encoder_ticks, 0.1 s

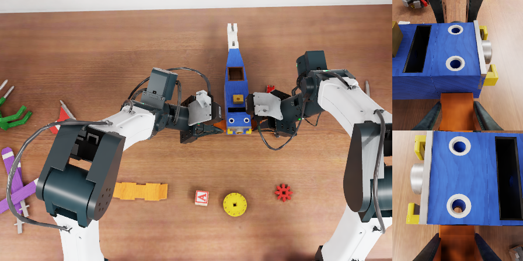R joints 1 114 73 -48 -38 -88, 355 -133 66, 1 62 -78, 100 -1 1, 26. L joints -21 119 65 -4 54 53, 356 -36 66, 0 -87 -50, -100 0 -1, 26. Camera 24 20 904, 36 0 -93, -3 -100 -1
2063,3340,2882,1504,1614,1049,26,1805,3399,2790,2002,2658,2652,26

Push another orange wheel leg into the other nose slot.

2064,3348,2886,1499,1620,1048,0,1805,3405,2792,1993,2656,2656,0
